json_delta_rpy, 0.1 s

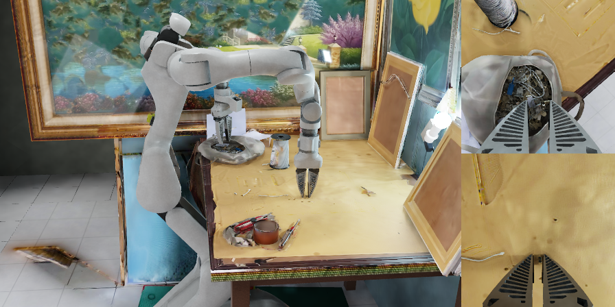R 318 19 15, 0 0 -100, 99 -14 0, 16. L 51 443 103, 4 3 -100, -72 -69 -5, 39. Base. Camera -171 -1703 823, 11 93 -34, 99 -12 0

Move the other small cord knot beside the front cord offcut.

{"right": {"grip": 0.15}, "left": {"grip": 0.33}}
